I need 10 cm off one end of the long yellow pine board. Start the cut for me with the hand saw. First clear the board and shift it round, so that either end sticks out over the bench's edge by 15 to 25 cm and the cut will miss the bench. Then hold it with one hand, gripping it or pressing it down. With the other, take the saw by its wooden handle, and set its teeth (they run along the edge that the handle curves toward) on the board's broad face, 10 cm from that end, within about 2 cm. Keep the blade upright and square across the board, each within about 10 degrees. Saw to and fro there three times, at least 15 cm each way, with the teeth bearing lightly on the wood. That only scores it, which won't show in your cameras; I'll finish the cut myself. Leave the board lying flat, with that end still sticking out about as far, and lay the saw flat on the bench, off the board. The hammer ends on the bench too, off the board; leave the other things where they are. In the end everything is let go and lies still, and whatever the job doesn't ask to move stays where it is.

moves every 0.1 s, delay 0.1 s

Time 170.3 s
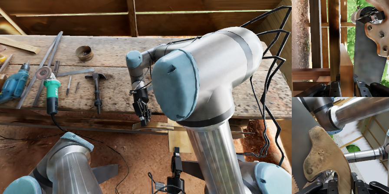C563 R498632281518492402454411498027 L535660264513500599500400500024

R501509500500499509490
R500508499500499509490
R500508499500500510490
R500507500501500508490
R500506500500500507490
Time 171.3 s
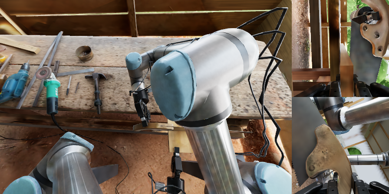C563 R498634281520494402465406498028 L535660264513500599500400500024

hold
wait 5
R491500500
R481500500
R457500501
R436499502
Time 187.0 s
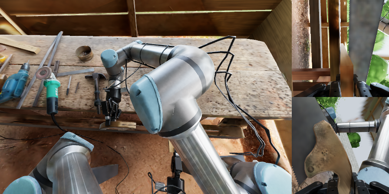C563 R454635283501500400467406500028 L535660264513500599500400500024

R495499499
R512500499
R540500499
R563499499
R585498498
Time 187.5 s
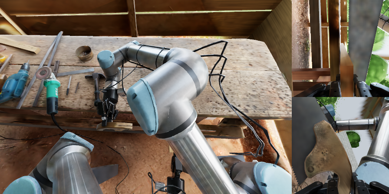C563 R455635282501500400467406500028 L535660264513500599500400500024

R600498497
R606498496
R607498495
R589498495
R570498496
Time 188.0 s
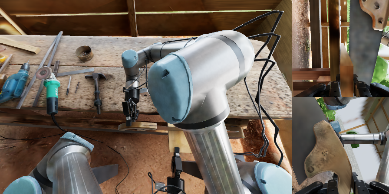C563 R483635282501500400467406500028 L535660264513500599500400500024

R546498497
R527498498
R505498500
R488498501
R460499502
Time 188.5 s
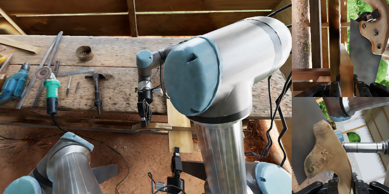C563 R496635281501500400467406500028 L535660264513500599500400500024

R436499503
R414500503
R400499503
R394499503
R393499502
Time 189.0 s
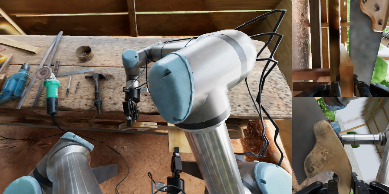C563 R474635282501500400467406500028 L534660264512500599500400500024

R411499501
R430499500
R454499499
R473499499
R495499499
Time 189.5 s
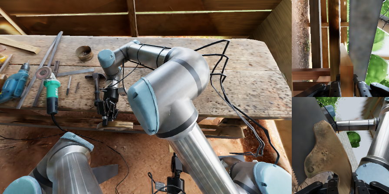C563 R452635283501500400467406500028 L535660264513500599500400500024

R512500499
R540500499
R563499499
R585498498
R600498497
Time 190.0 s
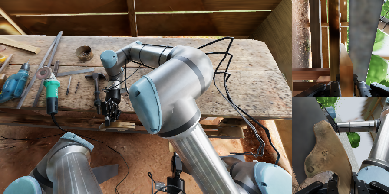C563 R459635282501500400467406500028 L535660264513500599500400500024

R606498496
R607498495
R589498495
R570498496
R546498497
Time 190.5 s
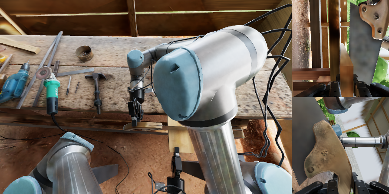C563 R491635282501500400467406500028 L535660264513500599500400500024

R527498499
R505498500
R488499501
R460499502
R436499502
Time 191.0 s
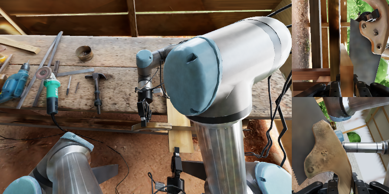C563 R495635282501500400467406500028 L535660264513500599500400500024

R415499503
R400499503
R394499503
R393499502
R411499501
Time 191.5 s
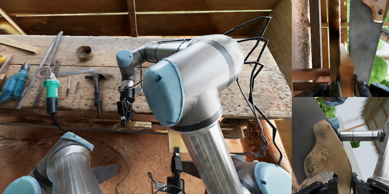C563 R471635283501500400467406500028 L535660264513500599500400500024

R430499500
R454499500
R473500500
R486500500
R493500500
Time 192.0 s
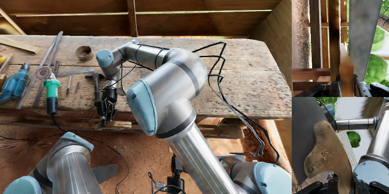C563 R452635283501500400467406500028 L535660264513500599500400500024

R496499500
R498499500
hold
hold
hold
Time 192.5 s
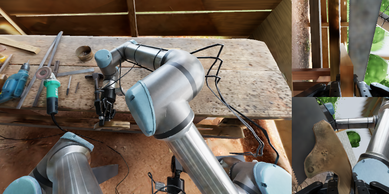C563 R450635283501500400467406500028 L535660264513500599500400500024

hold
R500497500500500498490
R500494500500500496490
R499485500500501492490
R499477500500501489490
R503470504500503488490
R508467509500503487490
R523469521500505488490 L500500500500500500514
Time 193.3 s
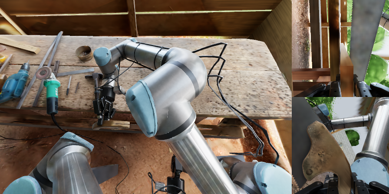C563 R450630283499500400458409500027 L535660264513500599500400500024

R535472531500506490490 L500500500500500500508
R553477545500508493490 L500500500500500500521
R566482555500509496490 L500500500500500500521
R575485563500510498490 L500500500500500500525
R581488568500511499490 L500500500500500500521
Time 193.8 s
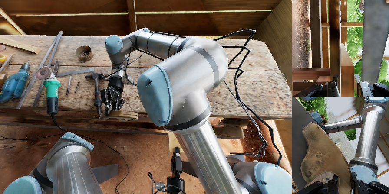C563 R463623295492500400450413504027 L535660264513500599500400500043

R585489569500511499490 L499500498500500500510
R587491570500511500490 L499500496500500500508
R588493569501511500490 L497500490
R589494569501511500490 L495500483
R590496568501511500490 L493500475
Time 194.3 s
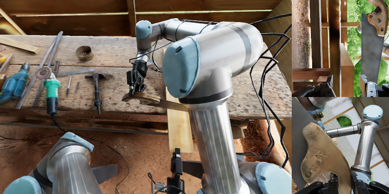C563 R488620317480500402451413510027 L534660262513500599500400500053

R591498568500511500490 L491500469
R592499567500512500490 L490500464
R592500567500512500490 L489500462
R593502566501512500490 L490500464
R593503565501511499490 L490500466
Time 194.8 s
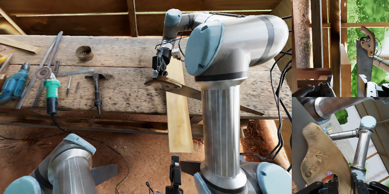C563 R515620338468501405452413515027 L532660253513500599500400500053

R594505563503511498490 L492500473
R595507562505511497490 L494500479
R596510560508511496490 L496500487
R597512558510512494490 L498500492
R596515555513512493490 L499500496
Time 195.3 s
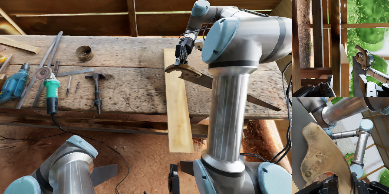C563 R542622357458506410452414517027 L530660246513500599500400500053

R596518553515512491490 L499500498
R589520547518511489490 L500500499
R583523542521510487490
R570526533525508485490
R560527526528507483490
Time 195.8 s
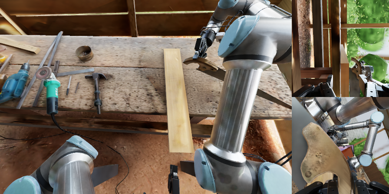C563 R568628372449527418445417507027 L530660246513500599500400500053

R545528516532505480490
R534531509534504478490
R524533503536503476490
R518534499537503474490
R512535497537502474490
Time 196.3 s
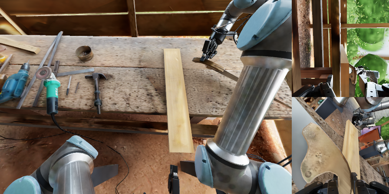C563 R579637376454559433430430486027 L530660245513500599500400500053

R508535495537502473490
R503535494537501473490
R500536494537500473490
R498535494536500474490
R497534494534500475490
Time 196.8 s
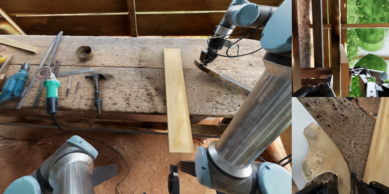C563 R581649374477591467414465464027 L530660245513500599500400500053

R498530495530500478490
R498527496526500481490
R499522497520500485490
R500519498516500489490
R500514499511500492490
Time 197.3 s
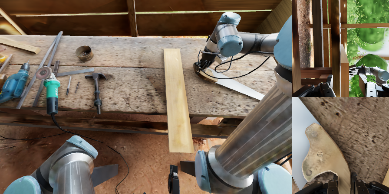C563 R580659373496600493410493458027 L530660245513500599500400500053

R501510500508500494490
R501506500505500496490
R501504500503500498490
R501502500
hold
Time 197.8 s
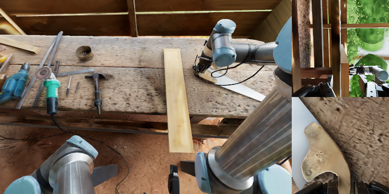C563 R580661373500600500409500458027 L530660245513500599500400500053

hold
hold
hold
R501500500500500499519
R501500500500500499519
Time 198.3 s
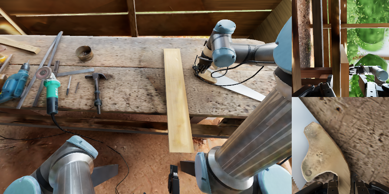C563 R580661373500600500409500458027 L530660245513500599500400500053

R501500500500500499519
R501500500500500500519
R500500500500500500512
hold
hold
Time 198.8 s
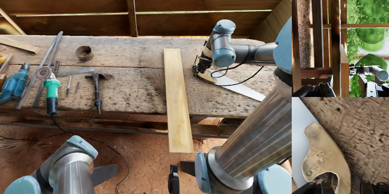C563 R580661373501600500409501458046 L530660245513500599500400500053

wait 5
R500497500
R500494500
R499483501
R498472502
R498453503
R498437503
R498424502
R498415501
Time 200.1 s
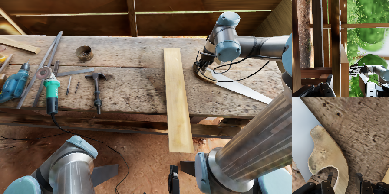C563 R580651373501600500409500458046 L530660246513500599500400500053

R499425500
R499437500
R499457500
R499473500
R500485500
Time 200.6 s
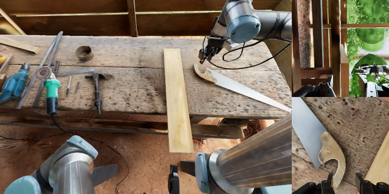C563 R580631374501600500409501458046 L530660245513500599500400500053

R500492500
R500496500
hold
hold
R500502500
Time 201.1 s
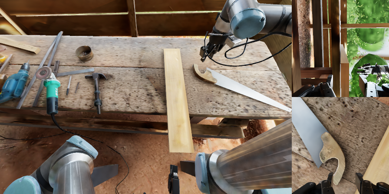C563 R580628374501600500409501458046 L530660246513500599500400500053

R500503500
R500503500
R500503500
R500502499
hold
hold
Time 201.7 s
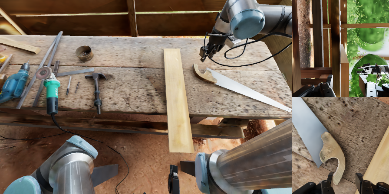C563 R580628374501600500409501458046 L530660246513500599500400500053

hold
hold
hold
hold
hold
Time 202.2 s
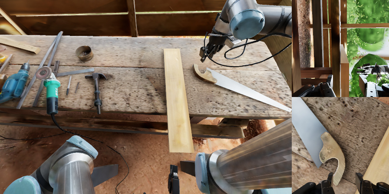C563 R580629374501600500409501458046 L530660246513500599500400500053

hold
hold
hold
hold
hold
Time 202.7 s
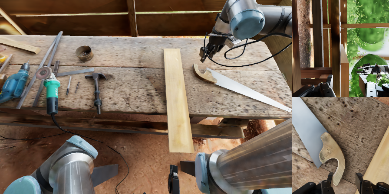C563 R580629373501600500409501458046 L530660246513500599500400500053

hold
hold
hold
hold
hold
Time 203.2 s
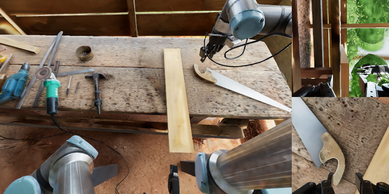C563 R580629373501600500409501458046 L530660246513500599500400500053

done
